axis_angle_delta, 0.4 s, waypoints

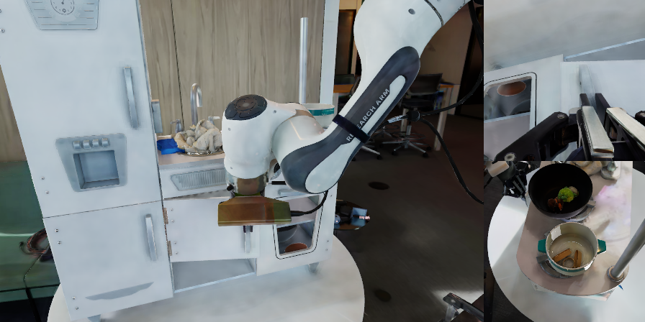R 534 243 291, 36 -20 -91, 48 88 -1, 13. Camera 1 543 669, 83 -45 -32, -48 -87 -3

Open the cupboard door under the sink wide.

position: -7.4 7.8 -0.2; rotation: 0.01 -0.03 -1.00 19.6; gripper: 0.0
